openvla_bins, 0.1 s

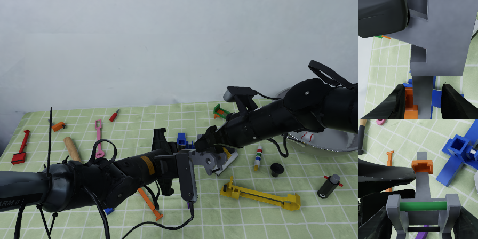R 66 52 497, -61 34 71, 73 -9 68, 47. L 6 86 536, 54 -6 84, 13 99 -1, 28. Camera 547, -7 -71 -70

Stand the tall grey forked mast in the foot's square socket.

128 128 128 128 128 128 4 129 128 130 128 128 128 71
